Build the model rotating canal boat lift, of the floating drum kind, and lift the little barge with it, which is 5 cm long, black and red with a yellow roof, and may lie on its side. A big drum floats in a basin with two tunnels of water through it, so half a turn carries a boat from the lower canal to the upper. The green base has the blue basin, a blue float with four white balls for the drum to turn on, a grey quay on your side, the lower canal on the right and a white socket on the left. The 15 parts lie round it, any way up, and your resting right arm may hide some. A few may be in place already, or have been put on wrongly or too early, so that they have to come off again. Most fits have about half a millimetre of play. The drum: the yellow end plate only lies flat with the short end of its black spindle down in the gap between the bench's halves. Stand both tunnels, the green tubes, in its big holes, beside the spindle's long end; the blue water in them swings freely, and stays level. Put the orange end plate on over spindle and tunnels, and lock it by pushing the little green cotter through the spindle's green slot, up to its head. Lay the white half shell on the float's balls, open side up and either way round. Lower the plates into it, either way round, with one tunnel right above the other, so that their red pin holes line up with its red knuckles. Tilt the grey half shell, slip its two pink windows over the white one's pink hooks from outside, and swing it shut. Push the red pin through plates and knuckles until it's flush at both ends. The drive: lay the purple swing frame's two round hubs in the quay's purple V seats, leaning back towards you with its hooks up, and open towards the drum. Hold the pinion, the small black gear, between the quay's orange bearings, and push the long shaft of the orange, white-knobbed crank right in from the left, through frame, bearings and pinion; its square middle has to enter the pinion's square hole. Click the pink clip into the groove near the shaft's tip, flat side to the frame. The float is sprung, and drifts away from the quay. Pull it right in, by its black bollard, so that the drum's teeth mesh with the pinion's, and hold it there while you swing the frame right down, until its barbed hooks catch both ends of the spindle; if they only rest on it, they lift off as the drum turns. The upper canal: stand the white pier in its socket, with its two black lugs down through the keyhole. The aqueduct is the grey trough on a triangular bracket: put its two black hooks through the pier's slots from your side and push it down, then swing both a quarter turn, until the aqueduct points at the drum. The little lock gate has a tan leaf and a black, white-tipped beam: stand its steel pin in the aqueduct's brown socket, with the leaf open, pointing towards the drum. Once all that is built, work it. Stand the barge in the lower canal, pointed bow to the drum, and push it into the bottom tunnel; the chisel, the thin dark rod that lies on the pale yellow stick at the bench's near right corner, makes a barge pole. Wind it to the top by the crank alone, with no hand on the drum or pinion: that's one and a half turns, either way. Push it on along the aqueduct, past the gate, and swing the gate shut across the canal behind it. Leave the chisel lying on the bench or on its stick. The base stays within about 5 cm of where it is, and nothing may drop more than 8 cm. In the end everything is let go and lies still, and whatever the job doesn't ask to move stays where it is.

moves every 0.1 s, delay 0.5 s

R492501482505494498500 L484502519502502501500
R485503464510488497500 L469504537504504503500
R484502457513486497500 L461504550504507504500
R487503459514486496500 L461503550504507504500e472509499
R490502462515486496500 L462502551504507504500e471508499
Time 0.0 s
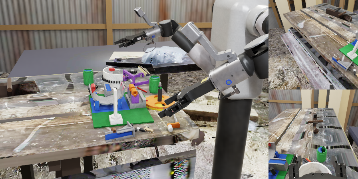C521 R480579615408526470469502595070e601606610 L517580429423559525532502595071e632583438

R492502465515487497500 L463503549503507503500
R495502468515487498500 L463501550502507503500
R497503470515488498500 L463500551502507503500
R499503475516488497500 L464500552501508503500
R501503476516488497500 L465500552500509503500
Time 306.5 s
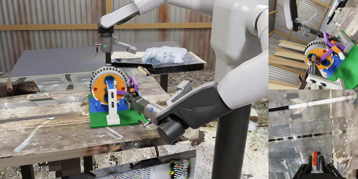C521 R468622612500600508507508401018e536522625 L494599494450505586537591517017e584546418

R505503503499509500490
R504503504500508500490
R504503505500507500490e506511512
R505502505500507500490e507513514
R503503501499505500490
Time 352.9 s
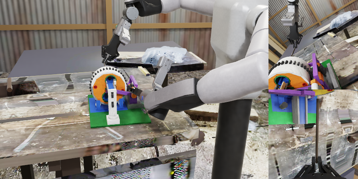C521 R464598595451585479416448484005e561530655 L500606530471521593585550516016e573554425

L507503501
L505502500
L504502500
L504502500
L504502500
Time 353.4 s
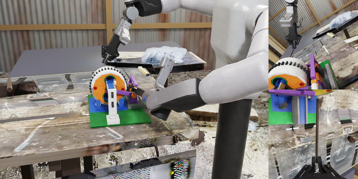C521 R464598595451585479416448484005e561530655 L502606530471520593585551516016e574554424

L504502500
L504502500
L504501500
L502501500
hold
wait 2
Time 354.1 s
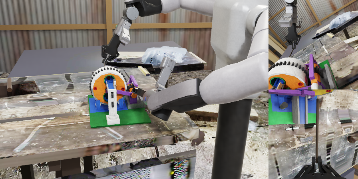C521 R464598595451585479416448484005e561530655 L503607530471520593585550516016e575554424

hold
L501500500500500500514
L500500500500500500512
L500500500500500500510
hold
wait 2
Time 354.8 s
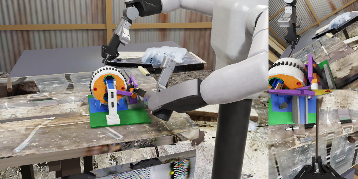C521 R464598595451585479416448484005e561530655 L503607530471520594585550515017e575554424

hold
R501501494499499500495 L506496481
R502501487 L512492463
R503501484 L507473463496498501500
R503500484 L501454475493497502500
R502500488 L493441482492497503500
R501500491 L489442481490496503500
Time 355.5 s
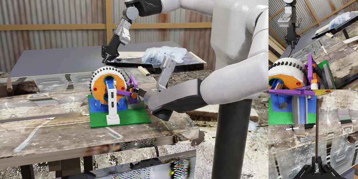C521 R464598595451585479416448484005e561530655 L504607529472520594585550515027e576553423

R500500495 L479446480489496504500e519488495
R500500497 L472449480488496504500e507493498
L461470479487495503500
L453488478485495503500
L453511482486495503500
